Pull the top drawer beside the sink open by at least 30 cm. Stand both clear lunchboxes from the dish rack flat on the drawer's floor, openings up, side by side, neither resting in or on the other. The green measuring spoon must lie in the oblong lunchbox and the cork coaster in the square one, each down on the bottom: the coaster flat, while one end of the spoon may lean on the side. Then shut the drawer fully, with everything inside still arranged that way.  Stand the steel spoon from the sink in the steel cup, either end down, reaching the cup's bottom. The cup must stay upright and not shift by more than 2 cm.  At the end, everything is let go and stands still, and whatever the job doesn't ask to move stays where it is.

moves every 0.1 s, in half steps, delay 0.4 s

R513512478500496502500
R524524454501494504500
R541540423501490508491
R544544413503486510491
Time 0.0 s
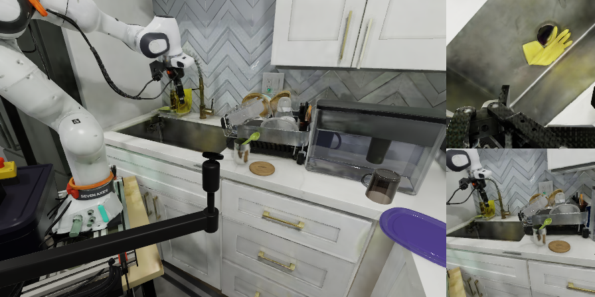C525 R451557502504595530469473591088e366482395

R550550402504484512487
R552552399504484512494
R554554399502484512489
R554552399501484510494
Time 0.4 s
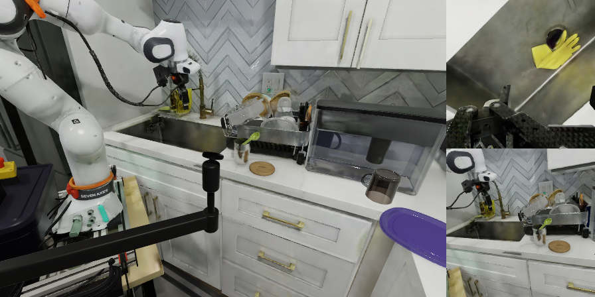C525 R457563491500595530465471589082e368482394

R556552401503484510489
R556552399504484512494
R558554399504486512490
R558552401503488510495
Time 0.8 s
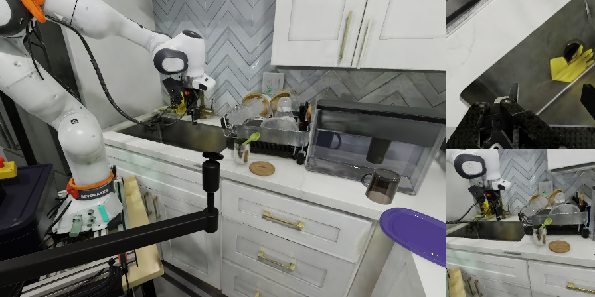C525 R468574470488594532458466584068e374480393

R558554402507492505490
R558554402509496505494
R561556408512506502490
R566558410514510502495
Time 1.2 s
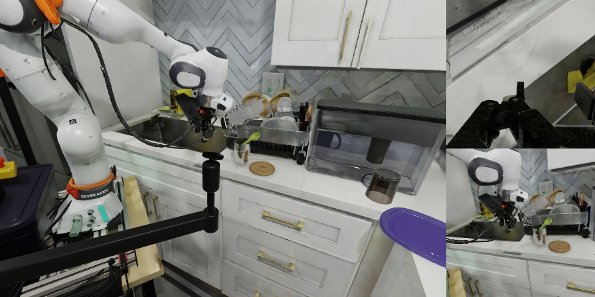C525 R480585448478592532452461579056e387479397

R568562413519520495492
R570562415523528493500
R564558428527536488494
R562554440528542486500
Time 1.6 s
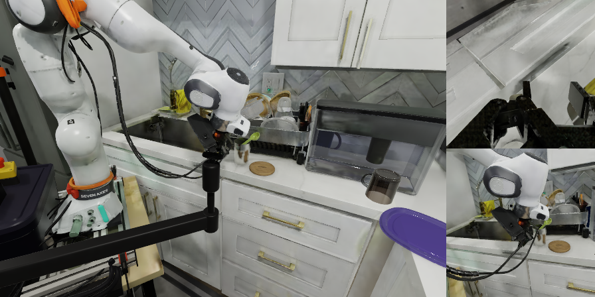C525 R492597428477589539454455576045e402480402

R556546457526546484500
R547542465524546484500
R541534478524544484500
R538532480524546482500
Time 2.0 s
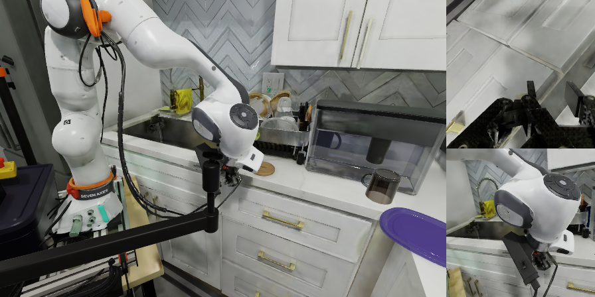C525 R505609411493582557469444577037e418484405

R536530483524546482500
R534530485522546485500
R534528485522546485500
R534528485522548483500
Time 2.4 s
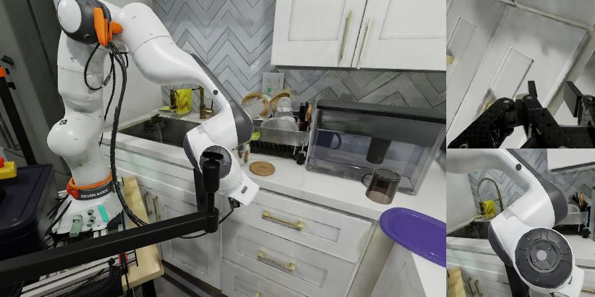C525 R515617403523570568488433573036e427488404

R534528483522548483500
R532528483522548483500
R534528485522546485500
R532528483522546485500
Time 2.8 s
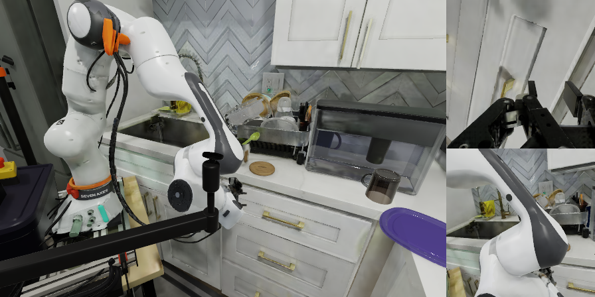C525 R522622399553554565504422562036e433492403

R530524485518540485500
R524520486514534488500
R517514491511526490500
R515510492509520493500
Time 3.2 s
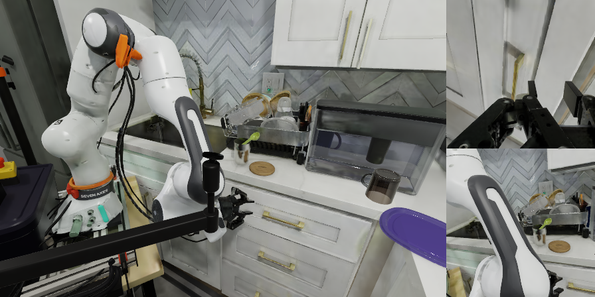C525 R528628395578538550514412545036e440497403

R507506495505510495500
R502504498
hold
hold
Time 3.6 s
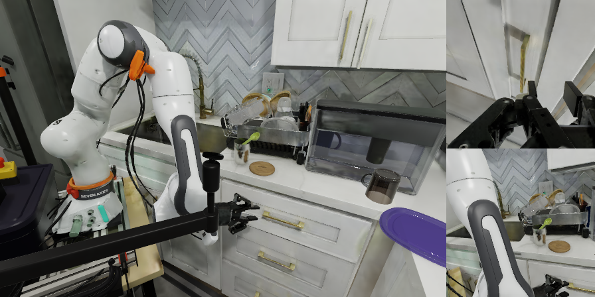C525 R533631393590527534516407532036e446502403

hold
hold
R519512507
R537526515
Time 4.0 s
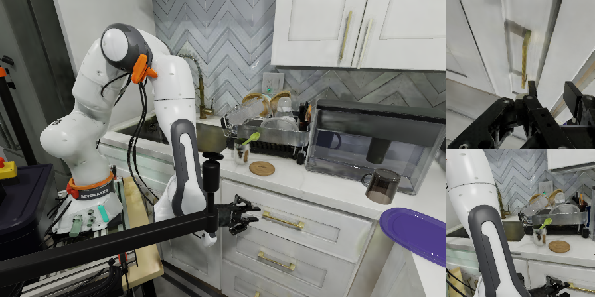C525 R533632392592525532515406530036e448504403

R560548522
R568556524
R566542521500502502495
R555528516498502502495
R540514510498502502493
R531512508e509514491
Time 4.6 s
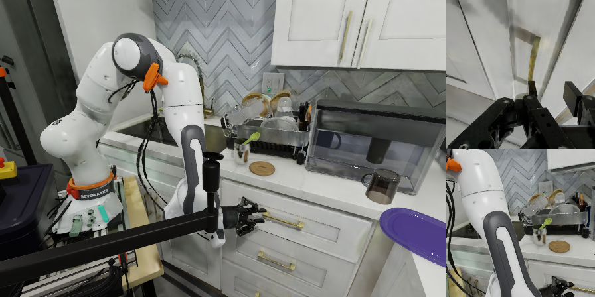C525 R541638396591524532515406530036e452509404

R517508504500500500469e506510483
R506502497500500500472
R497502496500500500475
R499500504500500500485
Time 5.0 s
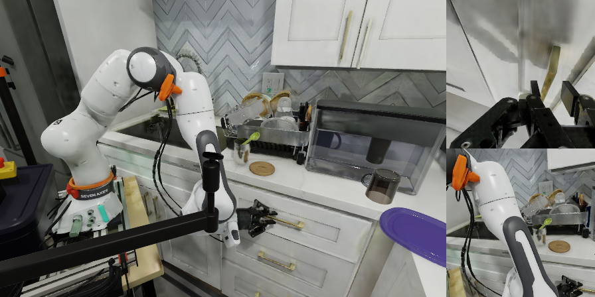C525 R551643399591526532516406531029e456515407

R501498506502500498491
R501498506502500498491
R501498506502500498491
R501498506
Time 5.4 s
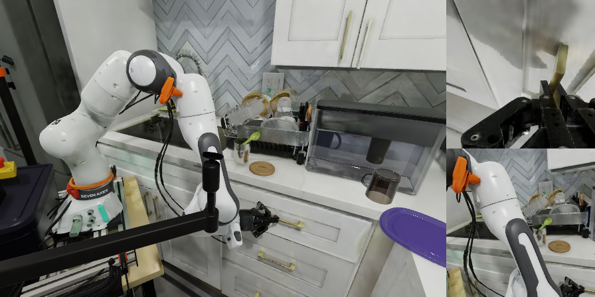C525 R553644399591526531516406531009e457516404

R501498506
R501498506
R501498506
R501498506
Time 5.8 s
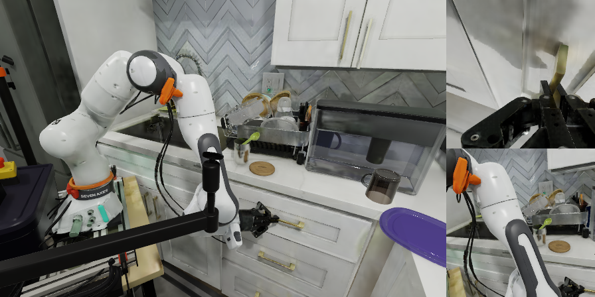C525 R553644399592525531516406531009e457517404

R501498506
R501498506
R501498506
R487498480
R475498455
R453498416
R439498386
R433498374
R438498382
R444498393
R444498397
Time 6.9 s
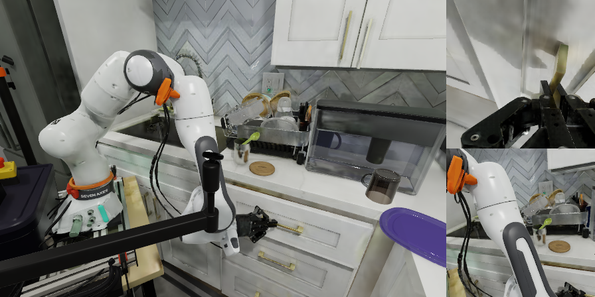C525 R548644390591525532515406531009e457517401

R442498391
R439498386
R438498384
R441498385
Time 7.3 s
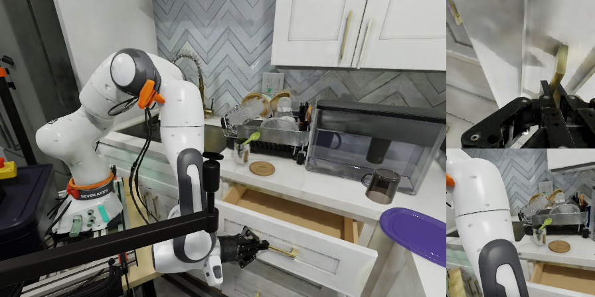C525 R537644368592525531515406531009e456518390

R447498401
R455498414e485516450
R464498433e486512460
R470498444
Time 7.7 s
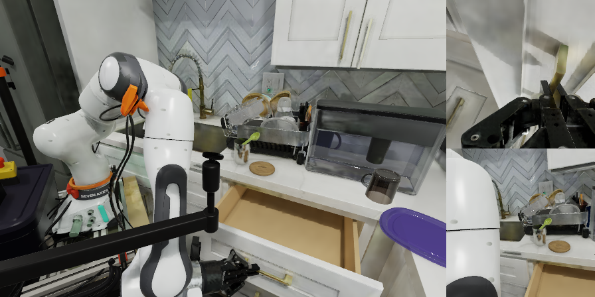C525 R526644346592525531515406531009e455521380

R483498468500500500524
R492498485500500502525
R497498496500500502524
R495504495498500502515
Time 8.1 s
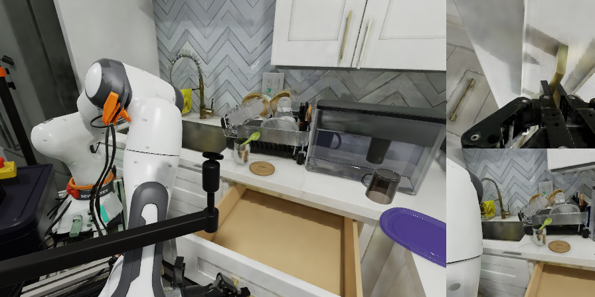C525 R518644331592525531515406531009e453525372

R493504493500500502505
R493504493
R495502495
hold
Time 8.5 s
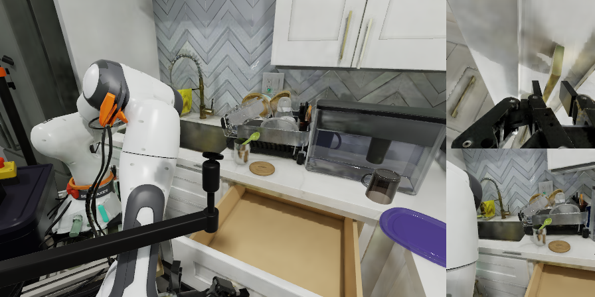C525 R517643329591525532515406530031e453525371

hold
hold
hold
hold
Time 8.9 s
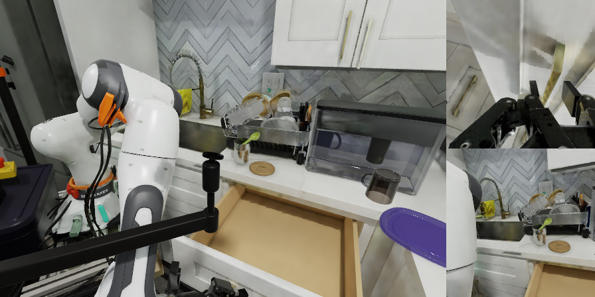C525 R516644328591525532515406530033e452525370

hold
R479492493
R458484486500502500500
R455444495497508496500
R469410509495512495500
R486382528494514499500
R489378532492514501500
R491384550495508505500
R491394564497500508500
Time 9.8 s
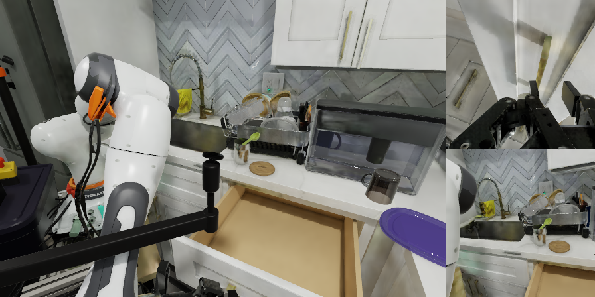C525 R509637326593524529515406531033e449520371

R500408583498490514500
R506416594499484518500
R509430606500480524500
R512438607500476526500
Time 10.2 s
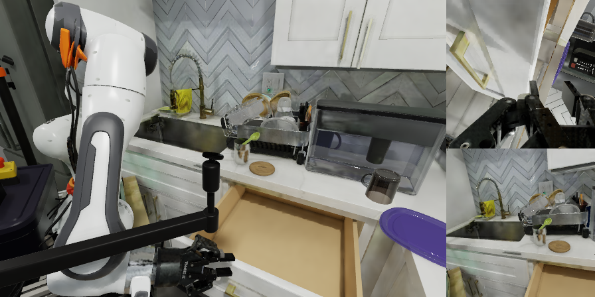C525 R508613333594526522518408534033e432496383

R512442609502474526500
R512444609502474526500
R510444610500476524500
R508442610498476525500
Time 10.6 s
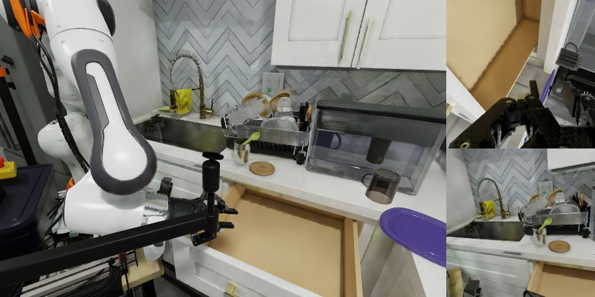C525 R509596353586539533526411537033e406482392

R506444608495478523500
R504444609493480521500
R504444609491484520500
R500444609488486518500
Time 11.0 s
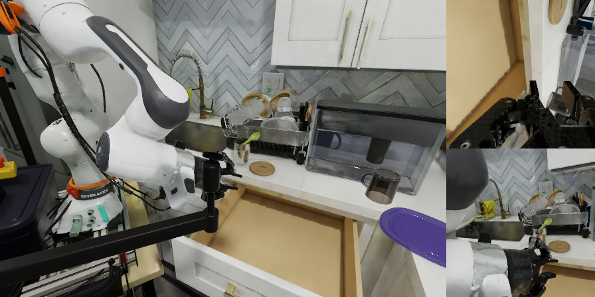C525 R512584377570552548534416542033e388479395

R498446609484490514500
R494446610481492511500
R492448608477496507500
R489450607475498506500
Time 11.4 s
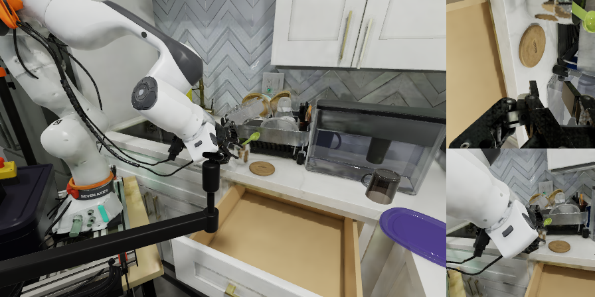C525 R514573400554564555539423551033e378479398

R485452607470500502500
R481454608468502501500
R479456606465506495500
R479456606463508493500e463516550
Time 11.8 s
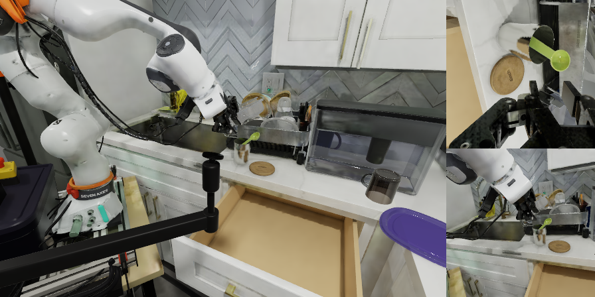C525 R513561423546575548541434563033e370480404

R479456606463508493500e469516553
R481454604463508493500
R485460589467508495495
R486464581471508494495
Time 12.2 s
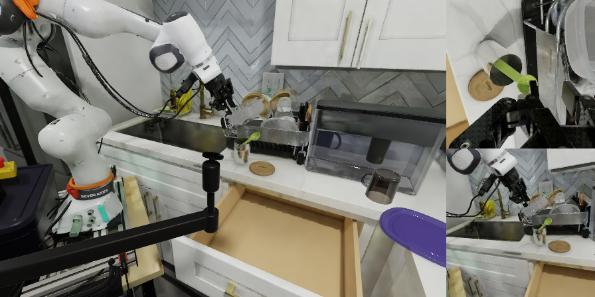C525 R509552447547583529541450576033e363482413

R490476554479506497500
R493482537486504498500
R498494512492502499500
hold
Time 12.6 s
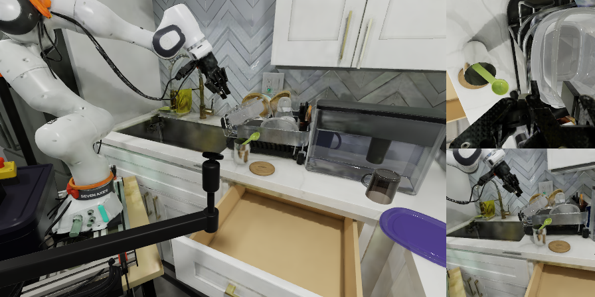C525 R505543468552585506542467585030e359485423

hold
hold
hold
hold
